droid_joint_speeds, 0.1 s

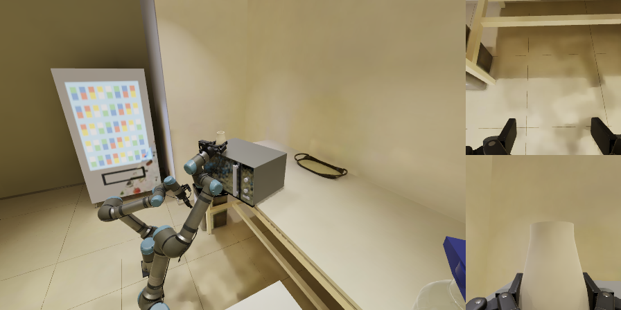R joints 106 -69 18 -144 -78 3, 555 75 674, 86 44 28, 46 -89 0, 70. L joints 72 -127 110 -100 -81 -16, 367 344 68, 48 0 -88, 0 -100 0, 87. Camera 45 -1107 1091, 41 83 -37, 89 -45 0

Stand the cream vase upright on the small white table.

[-0.01, 0.00, -0.05, -0.16, 0.00, 0.01, 0.66, 0.00, 0.00, 0.00, 0.00, 0.00, 0.00, 0.00]
